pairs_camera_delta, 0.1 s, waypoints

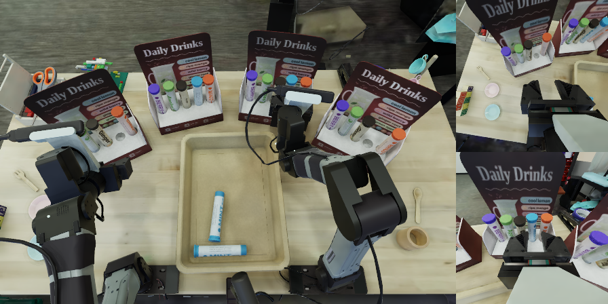R 197 -173 877, 20 -75 63, 98 16 -12, 38. L -305 28 720, -9 -33 94, 99 -13 5, 49. Camera 844, -2 -43 -90

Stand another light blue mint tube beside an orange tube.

R: position x=-10 y=+32 z=-26 rotation rx=+0.7 ry=-0.5 rz=-0.2 grip=+6 | L: position x=+0 y=+0 z=+0 rotation rx=+0.3 ry=-0.1 rz=+0.2 grip=+1
